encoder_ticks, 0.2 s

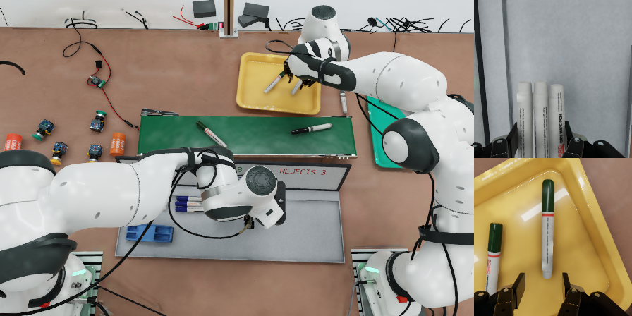R joints 16 48 5 -76 -4 124 56, 692 -266 66, 0 1 -100, -55 -83 0, 48. L joints -61 27 -11 -110 8 136 16, 191 -61 87, -1 2 -100, -100 5 1, 53. Camera 7 3 1092, 34 -3 -94, -1 -100 3
2228,2595,2109,1178,1997,3464,2686,48,1353,2357,1919,793,2136,3592,2232,53

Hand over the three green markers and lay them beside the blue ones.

2234,2598,2102,1182,1997,3463,2694,48,1345,2382,1923,826,2144,3598,2224,13
